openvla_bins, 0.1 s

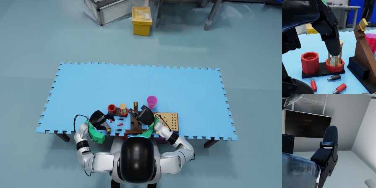R -36 102 974, -48 -36 80, -75 -32 -59, 59, tips 2 50 128, -1 120 121, -42 46 51. L -190 181 1042, 45 44 78, -72 69 3, 58, tips -9 -53 130, -10 -120 126, -46 -48 60. Camera 1105, 2 -52 -85

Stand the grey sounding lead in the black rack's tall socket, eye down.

128 128 128 128 128 128 175 128 128 128 128 128 128 128 128 128 125 129 133 132 120 139 150 128 128 128 128 128 128 128 128 128
